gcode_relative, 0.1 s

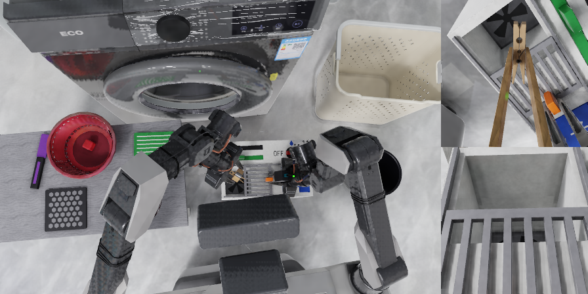R 256 -153 307, 7 56 -82, 99 -12 0, 11. L 271 -29 502, -28 -42 -86, 75 -66 7, 32. Camera 196 25 1400, 17 -2 -99, -14 -99 0

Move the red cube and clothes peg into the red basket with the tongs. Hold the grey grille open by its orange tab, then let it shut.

T1 G91 G1 X1.5 Y15.1 Z0.0 A0.0 B0.0 C0.0 S1.7
T2 G91 G1 X7.0 Y20.8 Z16.9 A0.1 B-6.3 C-7.2 S11.7
